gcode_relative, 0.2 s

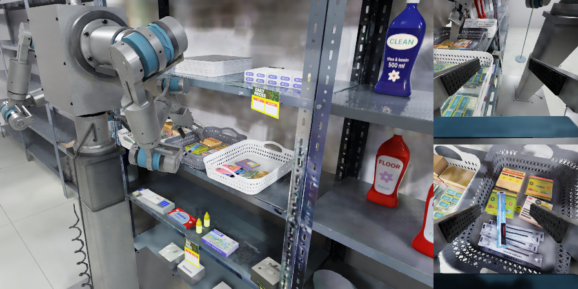R 458 31 76, 58 23 -78, 35 -94 -1, 92. L 202 219 112, 11 -89 -45, -99 -12 0, 93. Camera -352 -954 551, 65 67 -37, 72 -69 1

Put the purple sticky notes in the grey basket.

T1 G91 G1 X4.4 Y-13.5 Z10.4 A0.1 B-0.7 C-1.4 S93.1
T2 G91 G1 X0.0 Y0.0 Z0.0 A0.0 B0.0 C0.0 S93.0
